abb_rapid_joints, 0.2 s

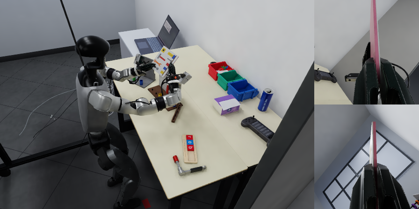R joints -70 -16 -21 51 55 58 65, 388 -28 307, 21 76 62, 67 34 -66, 4. L joints -35 50 -43 -32 -95 -29 6, 323 44 279, 72 -52 46, -67 -35 66, 4. Camera -80 -961 913, 30 71 -64, 92 -39 0
T_ROB_R: MoveAbsJ [-70.2,-16.4,-21.4,51.3,55.4,58.4,64.8], vmax, fine, tool0;
T_ROB_R: g_MoveTo 3.9;
T_ROB_L: MoveAbsJ [-35.3,50.1,-42.5,-32.2,-94.6,-28.7,6.2], vmax, fine, tool0;
T_ROB_L: g_MoveTo 3.8;

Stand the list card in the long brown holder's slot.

T_ROB_R: MoveAbsJ [-70.1,-16.1,-21.5,51.0,55.4,58.4,64.6], vmax, fine, tool0;
T_ROB_R: g_MoveTo 30.1;
T_ROB_L: MoveAbsJ [-35.4,50.1,-42.5,-32.1,-94.7,-28.7,6.5], vmax, fine, tool0;
T_ROB_L: g_MoveTo 0.0;
